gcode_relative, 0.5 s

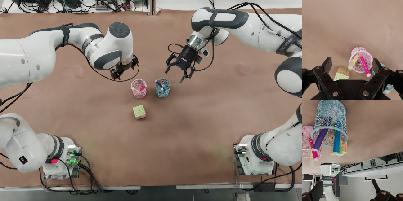R 334 -85 210, -67 54 -50, -63 -78 1, 84. L 362 157 211, 7 6 -100, 65 -76 0, 85. Camera -95 25 1038, 35 0 -94, -1 -100 -1

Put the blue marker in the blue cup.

M2
